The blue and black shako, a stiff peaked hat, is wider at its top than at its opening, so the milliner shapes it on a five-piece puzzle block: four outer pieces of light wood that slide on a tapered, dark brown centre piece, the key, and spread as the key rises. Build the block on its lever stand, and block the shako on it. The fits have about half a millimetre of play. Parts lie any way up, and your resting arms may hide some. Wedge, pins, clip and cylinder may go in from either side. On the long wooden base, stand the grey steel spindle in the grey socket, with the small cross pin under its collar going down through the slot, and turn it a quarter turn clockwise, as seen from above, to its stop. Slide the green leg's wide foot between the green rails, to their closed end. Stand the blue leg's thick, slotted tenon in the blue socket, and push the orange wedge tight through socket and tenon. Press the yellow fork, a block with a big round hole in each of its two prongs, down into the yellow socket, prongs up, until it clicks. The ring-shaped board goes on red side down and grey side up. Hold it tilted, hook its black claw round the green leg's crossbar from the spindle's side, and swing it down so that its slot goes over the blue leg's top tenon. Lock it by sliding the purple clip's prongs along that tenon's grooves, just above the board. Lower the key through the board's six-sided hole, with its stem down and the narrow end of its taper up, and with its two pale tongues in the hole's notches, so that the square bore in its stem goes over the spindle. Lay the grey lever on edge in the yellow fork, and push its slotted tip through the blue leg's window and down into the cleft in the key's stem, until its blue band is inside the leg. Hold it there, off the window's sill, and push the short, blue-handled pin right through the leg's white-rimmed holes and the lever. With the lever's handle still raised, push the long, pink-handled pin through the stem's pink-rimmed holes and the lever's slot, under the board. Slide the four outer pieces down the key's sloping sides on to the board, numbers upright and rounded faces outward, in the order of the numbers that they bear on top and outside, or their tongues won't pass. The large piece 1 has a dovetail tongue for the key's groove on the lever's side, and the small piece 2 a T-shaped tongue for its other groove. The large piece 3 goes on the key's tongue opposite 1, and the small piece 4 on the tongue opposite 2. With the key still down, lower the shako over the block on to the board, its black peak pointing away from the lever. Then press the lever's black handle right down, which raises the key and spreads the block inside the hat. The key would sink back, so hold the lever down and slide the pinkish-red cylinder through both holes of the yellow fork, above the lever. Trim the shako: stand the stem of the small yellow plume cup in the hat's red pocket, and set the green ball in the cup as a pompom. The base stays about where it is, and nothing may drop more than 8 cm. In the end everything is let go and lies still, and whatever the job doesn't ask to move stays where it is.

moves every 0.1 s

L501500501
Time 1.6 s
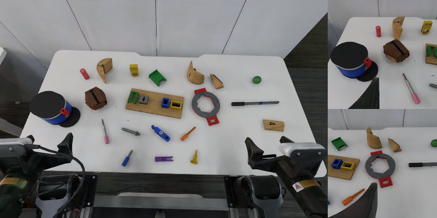C564 R576616280493550586600503506100 L423613280492549587600502508100

L502501503498500498500
L505503506495501495500
L509505510492501492500
L512506514489501488500
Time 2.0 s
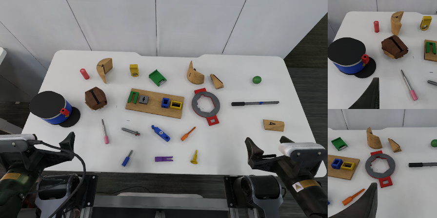C564 R576616280493550586600503506100 L424615281495555583600499507100

L516506517487501485500
L518508520486500482500
L521509523484499481500
L523512526482497479500
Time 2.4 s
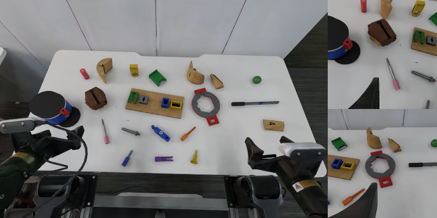C564 R576616280493550586600503506100 L429619287506570572598483509100

L524514527480496478500
L525518528478494477500
L526520529477492477500
L526524529475489477500
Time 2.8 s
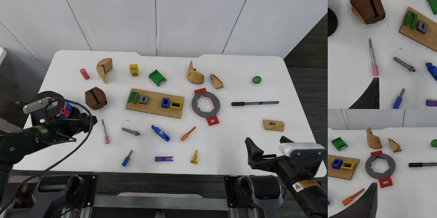C564 R576616280493550586600503506100 L437626295520583551591464522100

L526527528474488477500
L526531527473486478500
L526534526473485480500
L525536524472483482500
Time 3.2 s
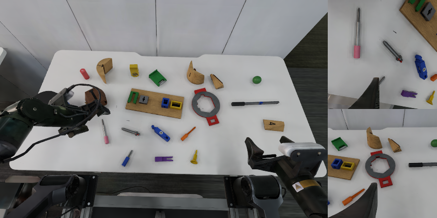C564 R576616280493550586600503506100 L445637303535590527577456547100

L525539522472482483500
L523541519472482485500
L522541516473482487500
L521542512474482489500
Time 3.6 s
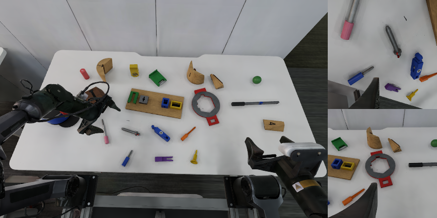C564 R576616280493550586600503506100 L451651309546589505558466573100

L519541509475483491500
L517539506477484493500
L514535505480485495500
L513531502482487496500
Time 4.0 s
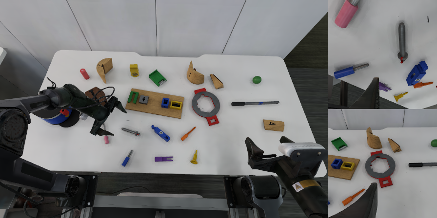C564 R576616280493550586600503506100 L455664311552585492543483589100

L511526501485489497500
L509521500488491497500
L507514500492494498500
L505507501496496499500
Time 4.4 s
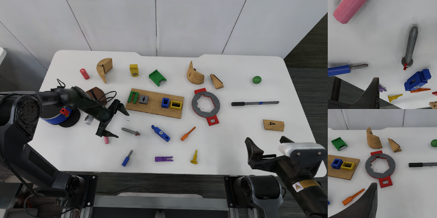C564 R576616280493550586600503506100 L457671310554583487535492593100

L503503501498498499500
L503502501
L503502500
L502501500
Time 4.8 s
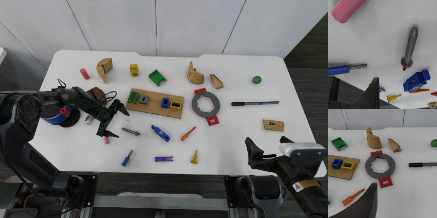C564 R576616280493550586600503506100 L458671311555583487534493594100

L502501500
hold
hold
hold
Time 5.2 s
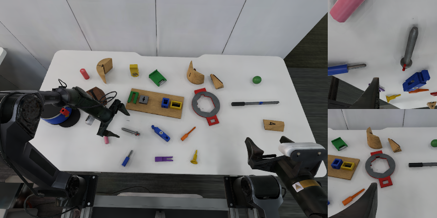C564 R576616280493550586600503506100 L458671311555582487533493594100

hold
hold
L506508498498500501460
L512516495496500502460
L516522495496499502460
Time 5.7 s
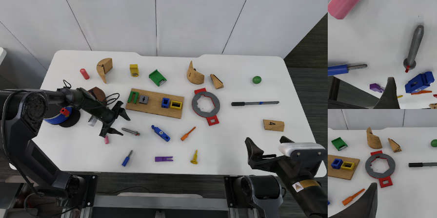C564 R576616280493550586600503506100 L461674309554582483534496594060

L516522497497499503470
L510516499498499502483
L508514499499499501494
L507513499
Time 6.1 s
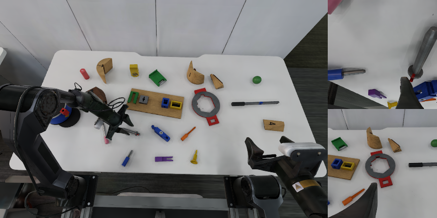C564 R576616280493550586600503506100 L465680308553583481533500594037

L507513499
L506512498
L505510497
L504509497
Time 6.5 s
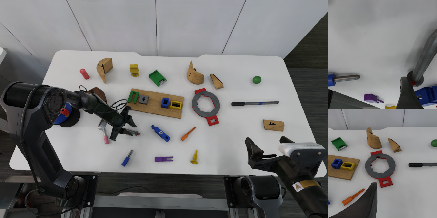C564 R576616280493550586600503506100 L467683309554583482532500595037

L502507496
L502507496
L502507496
L502507495
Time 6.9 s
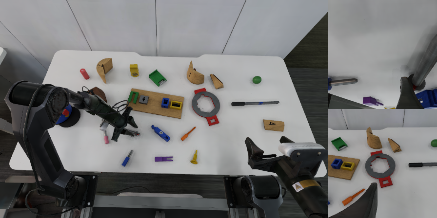C564 R576616280493550586600503506100 L469685309554583482532500595037

L500505496
L499503496
L498502496501501501463
L498502496501501501463
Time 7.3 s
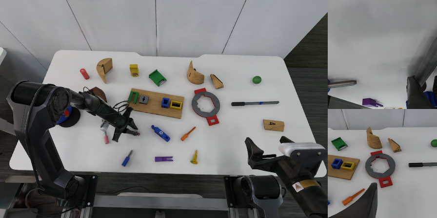C564 R576616280493550586600503506100 L469686308553583483532499595017

L498502496501501501478
L498501497501501501489
L498501498500501501490
L499501499500501501490
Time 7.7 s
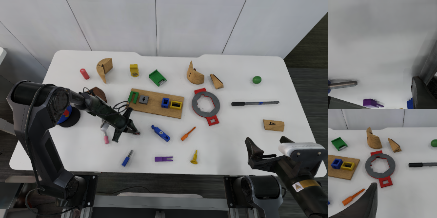C564 R576616280493550586600503506100 L469686308553583483532499595012

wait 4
L499494499
L499487499
L499476499501500500490
L501466501503500500490
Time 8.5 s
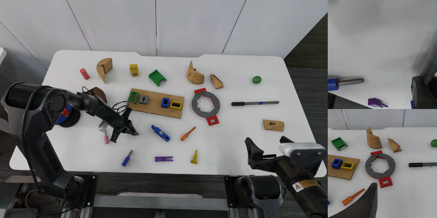C564 R576616280493550586600503506100 L468684307551584482534499594012

L505470507510502501490
L508478511515505502490
L509488517519506504490
L509493524522507505490
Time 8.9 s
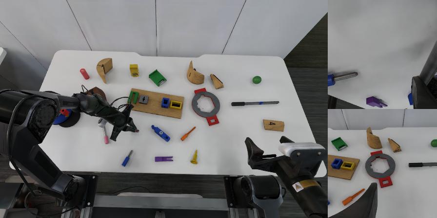C564 R576616280493550586600503506100 L469678310545589494541486590012

L509495529523507505490
L509494532524506505490
L508493533524506506490
L508492534524506507490
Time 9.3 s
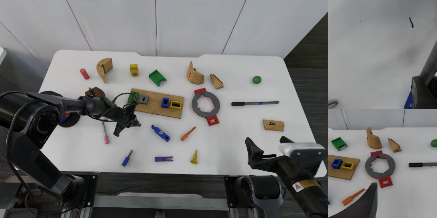C564 R576616280493550586600503506100 L471678318537592512551469580012

L507491535523506508490
L507490536523506509490
L507488537523506510490
L507487538523506510490
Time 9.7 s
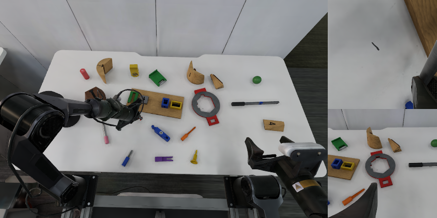C564 R576616280493550586600503506100 L473677326528591531562458566012

L507487537522505511490
L506488535521505513490
L505487534520505514490
L504486532519504515490
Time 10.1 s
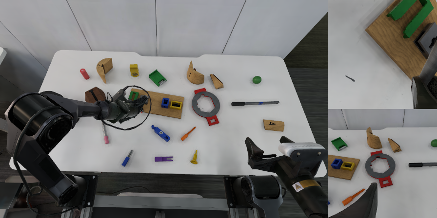C564 R576616280493550586600503506100 L474675335518585549573456551012

L503485530519503516490
L503485529518503517490
L502484527517502518490
L502484525516501519490
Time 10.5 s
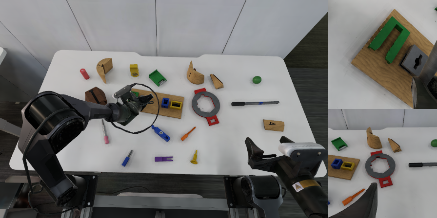C564 R576616280493550586600503506100 L475672342504577563585464539012

L501485522515500519490
L502485520514500520490
L503485517513500520490
L503484515512499521490
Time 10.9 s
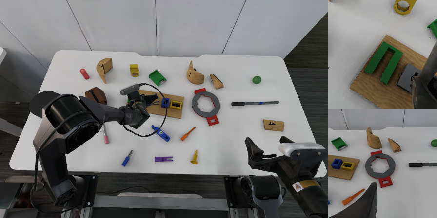C564 R576616280493550586600503506100 L475669346488566574592480533012

L504486512511498520490
L504490511509497519490
L505495509507496516490
L504499507506496513490
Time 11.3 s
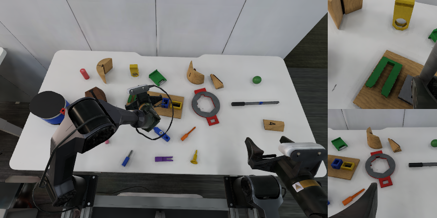C564 R576616280493550586600503506100 L477668348475556579595496532012

L503499506504497508490
L503500506503497504490
L504501506502498501490
L504502506502498501490
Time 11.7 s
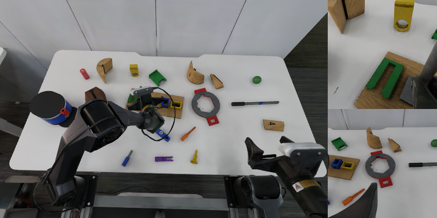C564 R576616280493550586600503506100 L478671349470552580594504533012

L504501506502498500490
L503499506502498499490
L502496505502498499490
L502495504502498499490
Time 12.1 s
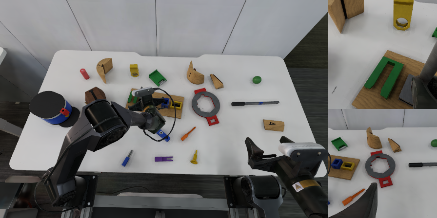C564 R576616280493550586600503506100 L478672349469551580594505533012

L502495504502498498490
L502495504502498498490
L501496504
L500497503
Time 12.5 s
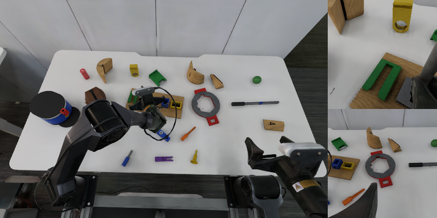C564 R576616280493550586600503506100 L479671350468550580594504534012

hold
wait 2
R499500501
R496500502498499502500
R491501505495497504500
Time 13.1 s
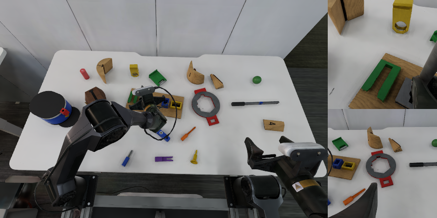C564 R576616280492551586600504507100 L479671350468550580594503535012

R486501508492496507500
R481500510490495510500
R476499513489494512500
R472499515487493515500
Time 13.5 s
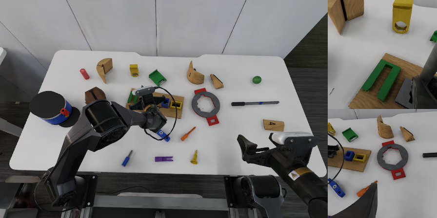C564 R570618283482561577598514511100 L479671350468550580594503535012

R468498518484493517500
R465498521483494519500
R463498524481496521500
R461499526480497522500
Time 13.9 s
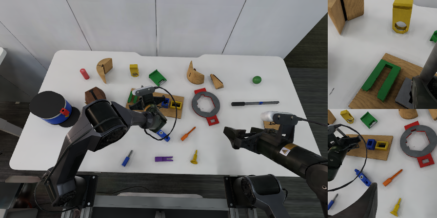C564 R558619289464571560592537511100 L479671350468550580594503535012

R459500529478498523500
R459502532477499524500
R460504535476501524500
R461507537476503524500
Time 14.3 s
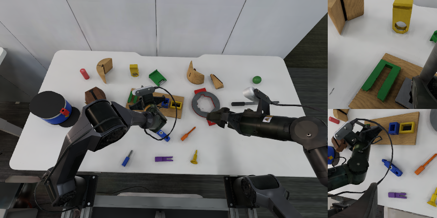C564 R547621297447575540581558500100 L479671350468550580594503535012

R462510539475506523500
R463514541474508523500
R465518542474509522500
R466523541474510521500
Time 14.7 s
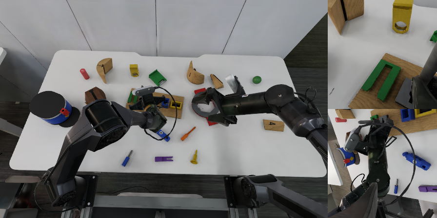C564 R534629311430569520562572468100 L479671350468550580594503535012

R469526540475512519500
R471530539475513517500
R474534537476513515500
R477536534477513514500
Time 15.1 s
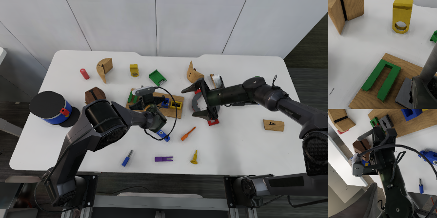C564 R525641323421561512543567440100 L479671350468550580594503535012

R480536530479513512500
R483535527481513510500
R486534523483512508500
R488531519485511507500
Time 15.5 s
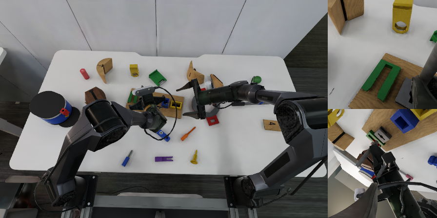C564 R520654331418556510527555421100 L479671350468550580594503535012

R490526515488509506500
R492519512491507504500
R495510508494504503500
R496503505497502502500
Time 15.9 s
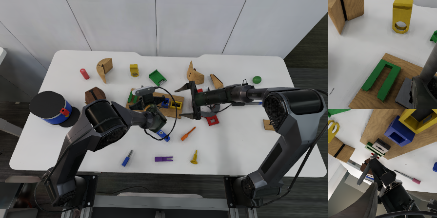C564 R519661334417554511519547414100 L479671350468550580594503535012

R497500503
R497498502
R498498502
R498498502
R498498502
R498498501
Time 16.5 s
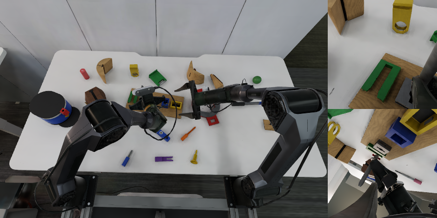C564 R519661335417554511519547414100 L479671350468550580594503535012

R498498500
R498498499
R499499499
hold
hold
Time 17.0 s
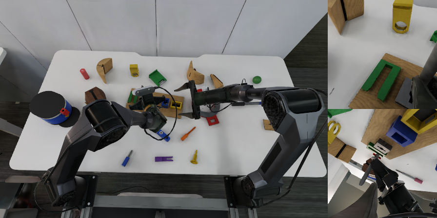C564 R518661335416554511518547413100 L479671350468550580594503535012

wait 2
L500501500
L499503500
L499504500499500500490
L498504500
L499503500
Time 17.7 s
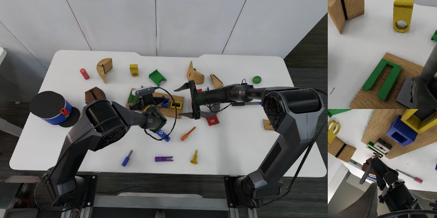C564 R518661335416553511518547413100 L479671350468550580594504535012

L499504500498500500490
L499505499
L500505499
L501505499
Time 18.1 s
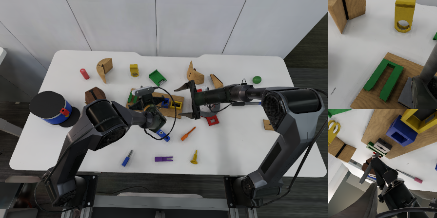C564 R518661335416553511518547413100 L478672350467551580593504535012

L501504499
L501503499
L502503499
L502503499
L501502499
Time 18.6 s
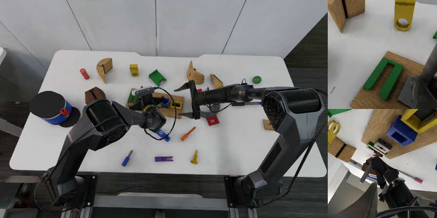C564 R518661335416553511518547413100 L478672350468551580594504535012

hold
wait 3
L500501500
L500502499501500499490
L501503499
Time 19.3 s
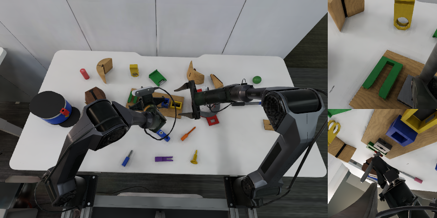C564 R518661335416553511518547413100 L478673350468552579594504535012

L501504499502501499490
L500504499
L500504499
L500504500
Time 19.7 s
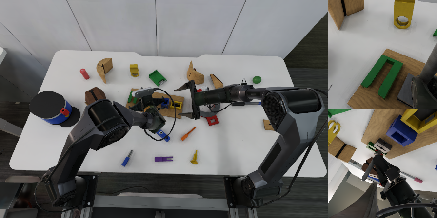C564 R518661335416553511518547413100 L478674350469551580594503535012

L500505500502501500490
L500504500
hold
hold
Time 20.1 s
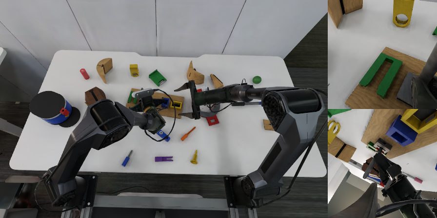C564 R518661335416553511518547413100 L478675350469551580594502535012

hold
hold
hold
hold
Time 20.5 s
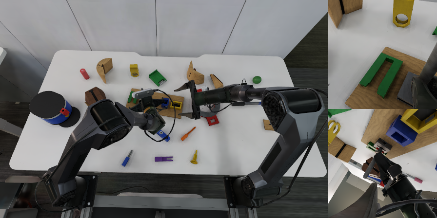C564 R518661335416553511518547413100 L478675350470551581594502534012

hold
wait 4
L501500499
L501502499
L501503499
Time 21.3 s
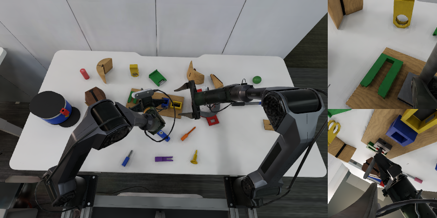C564 R518661335416553511518547413100 L478676350469550581594502534012

L500504500
L500504500
L500504500
L500505500500499500490
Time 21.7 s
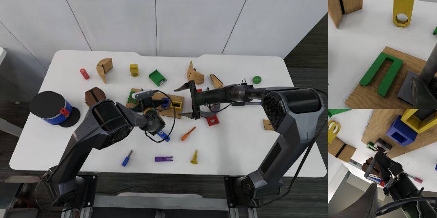C564 R518661335416553511518547413100 L478676350470550581594502534012

L500506500
L499507500
L499509500
L500510500
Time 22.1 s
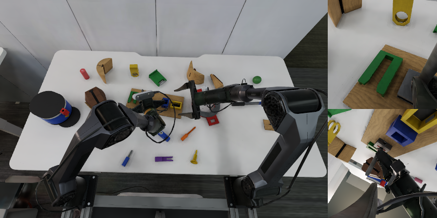C564 R518661335416553511518547413100 L478678350469549582594502534012

L499507500
L499505500
L500503500
L500503500
L499502500
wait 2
L499500501500503499490
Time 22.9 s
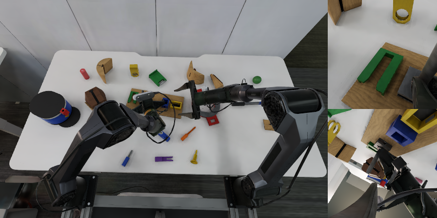C564 R518661335416553511518547413100 L478679350469549581594502534012

L499498502501507498490
L498499502500514499490
L500499501500519499490
L500499501499522499490
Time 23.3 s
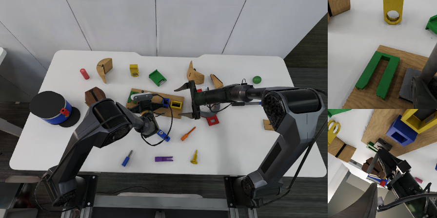C564 R518661335416553511518547413100 L478679350482548586598502519012

L500499501499523499490
L500499501499523499490
L500499501499522499490
L500499501499522500490
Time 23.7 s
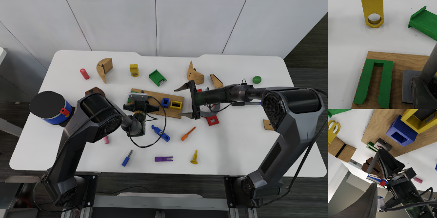C564 R518661335416553511518547413100 L478679350504549587600502494012

L500499500499522500490
L500499500500522500490
L500499500500522500490
L500500500500522500490
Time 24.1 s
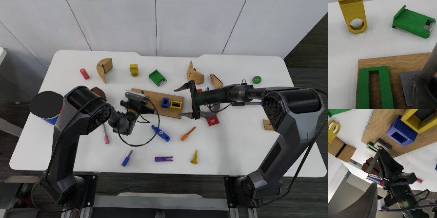C564 R518661335416553511518547413100 L478679350525549584596501471012

L500500500500522501490
L500500500500523501490
L500500500500523501490
L500500500499523501490
